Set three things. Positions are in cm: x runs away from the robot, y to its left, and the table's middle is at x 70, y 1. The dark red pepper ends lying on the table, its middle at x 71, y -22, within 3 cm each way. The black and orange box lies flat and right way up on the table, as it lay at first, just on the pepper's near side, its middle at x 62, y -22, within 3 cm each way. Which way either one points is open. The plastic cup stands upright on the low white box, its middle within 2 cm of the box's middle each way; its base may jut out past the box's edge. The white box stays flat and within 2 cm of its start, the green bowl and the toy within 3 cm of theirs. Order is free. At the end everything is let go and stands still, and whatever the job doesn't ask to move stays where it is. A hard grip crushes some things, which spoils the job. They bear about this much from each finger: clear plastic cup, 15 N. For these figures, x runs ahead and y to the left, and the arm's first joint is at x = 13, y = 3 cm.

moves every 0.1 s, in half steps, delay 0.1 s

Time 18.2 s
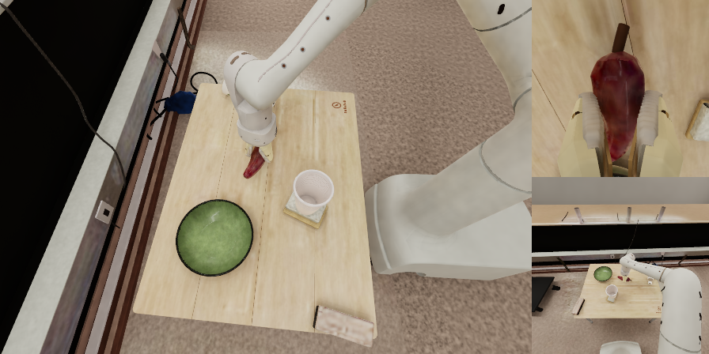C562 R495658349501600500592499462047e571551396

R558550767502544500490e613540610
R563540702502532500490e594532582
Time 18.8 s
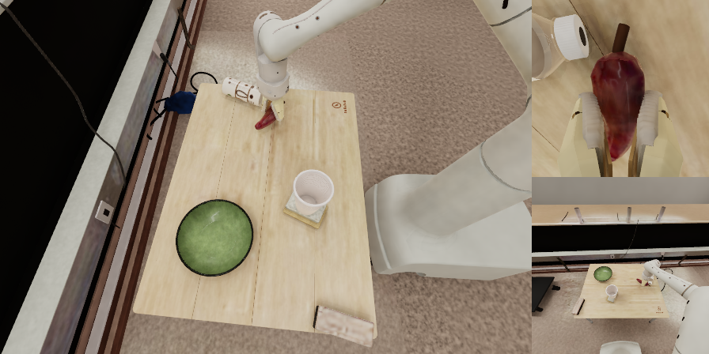C562 R505667394501600500580499440047e590557414

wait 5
R500506500
R500512500
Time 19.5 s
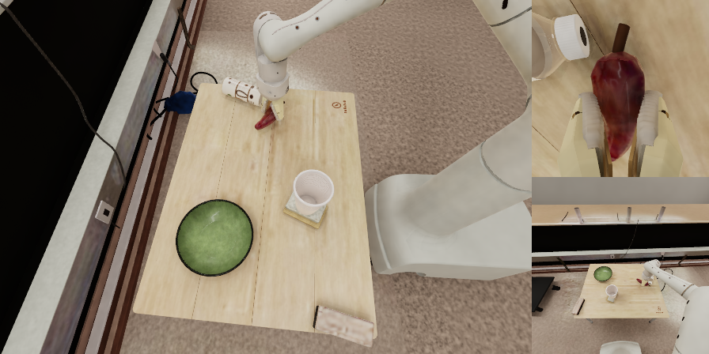C562 R505667394501600501580499440047e590558415

R500514500
R500512500
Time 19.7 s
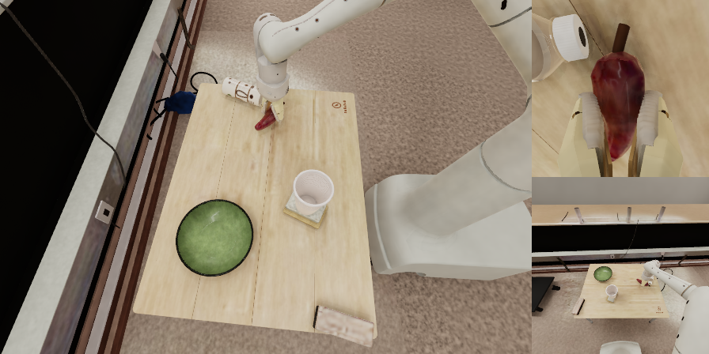C562 R505668394501600500580499440047e590558415

R500512500
R500512500
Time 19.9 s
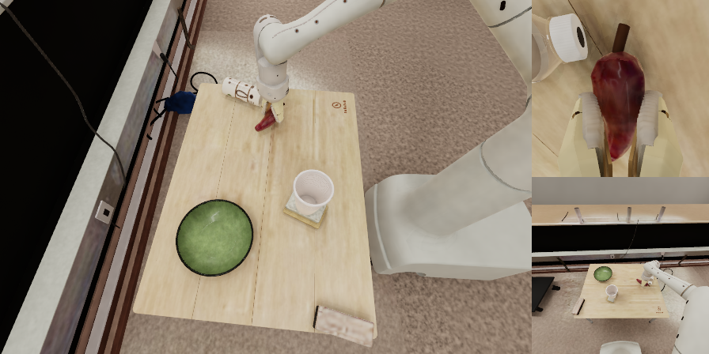C562 R505669394501600500580499440047e590559415

R500512500
R500512500
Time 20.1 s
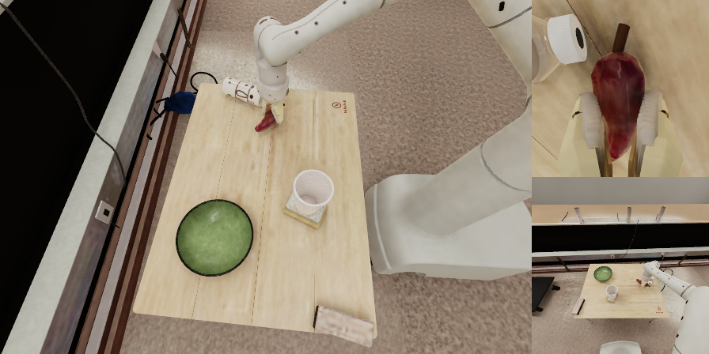C562 R505670394501600500580499440047e590559415

R500512500
R500512498
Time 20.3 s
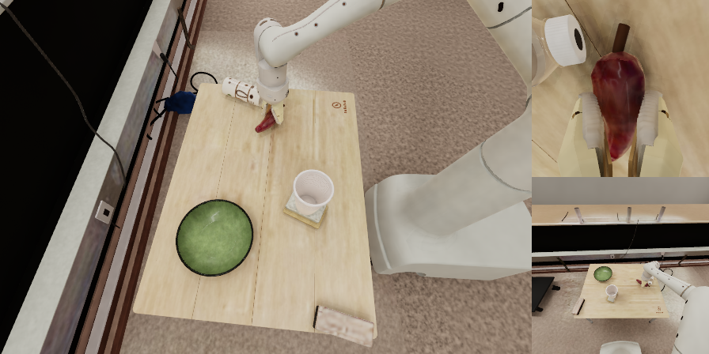C562 R505671394501600500580499440047e590560415

R500512498
R500512498
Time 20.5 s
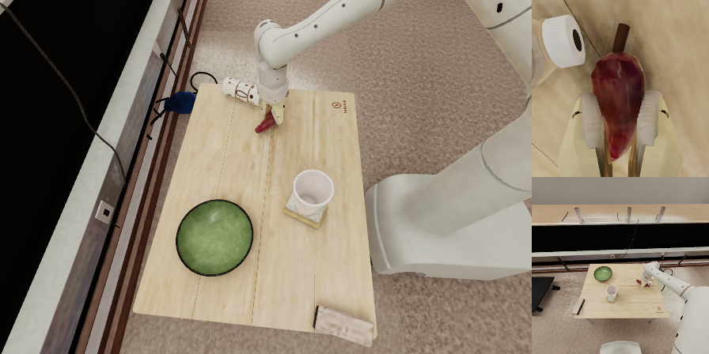C562 R505672394501600500580499440047e589561415

R500512500
R500510500
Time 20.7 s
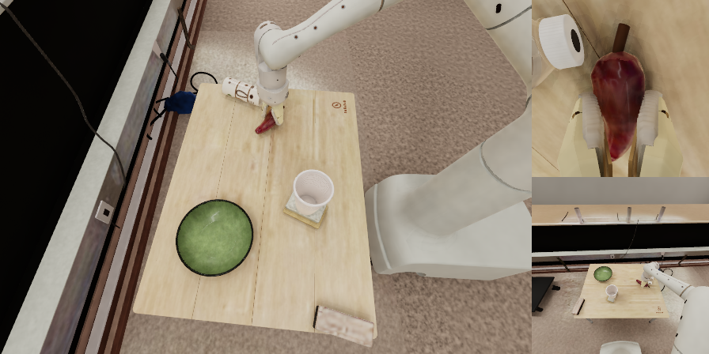C562 R505673394501600500580499440047e589561415

R500506498
hold
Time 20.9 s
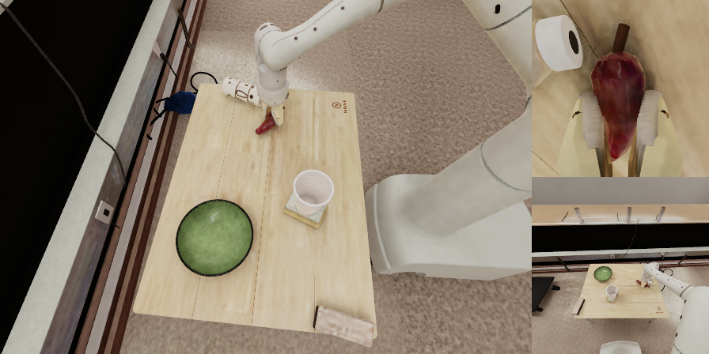C562 R505674394501600500580499440047e589561415

hold
hold
R498500500500500498539
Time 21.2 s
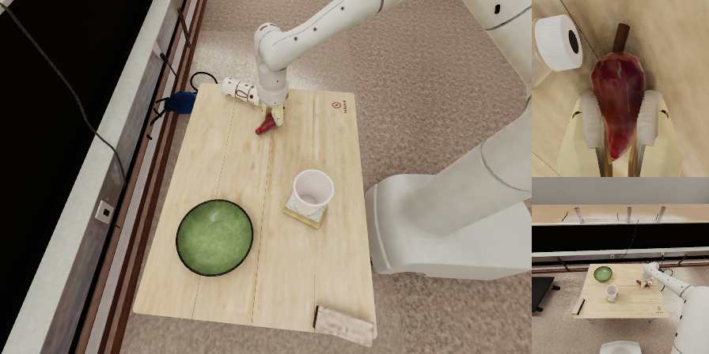C562 R505674394501600500580499440047e589562415

R500498500500500498539
R500480498500500500533
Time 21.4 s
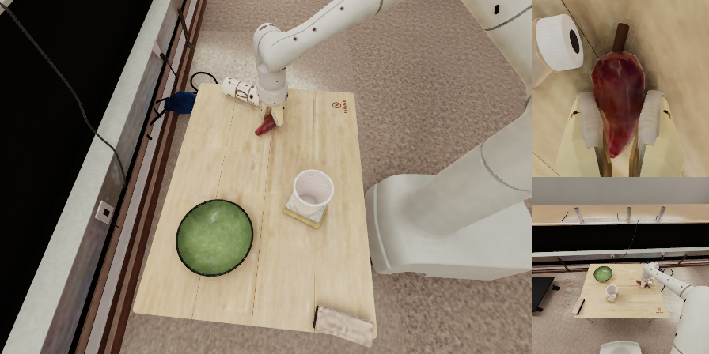C562 R505674394501600500580499440061e589561415

R500462500500500500513
R500442500
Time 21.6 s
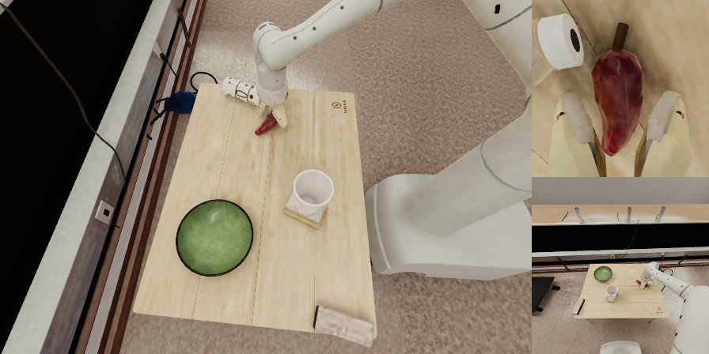C562 R505672394502600501580499440083e589560415

R500434500
R498420500
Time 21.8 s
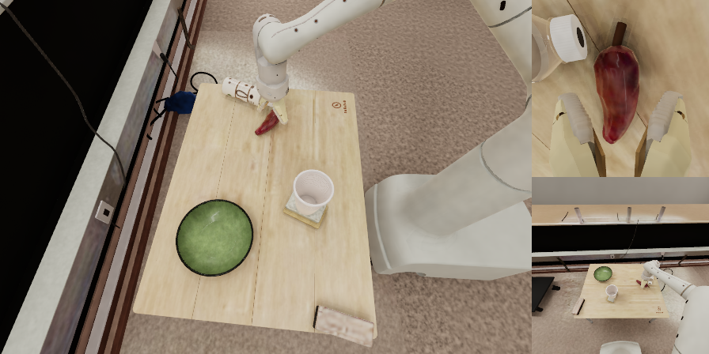C562 R505667394502600501580499440084e590557414

R498410500
R496418502
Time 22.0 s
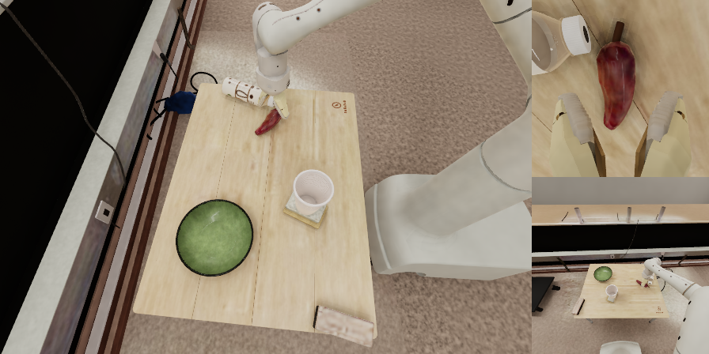C562 R505659394502600501580499440084e592554414

R496434502
R498464502
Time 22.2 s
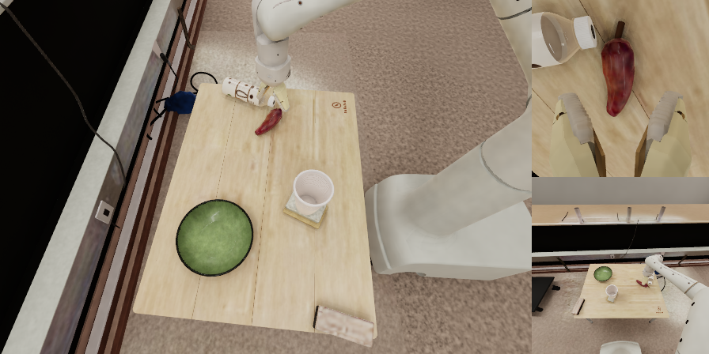C562 R505652394502600501580499440084e593550413

R500484500
R502496500
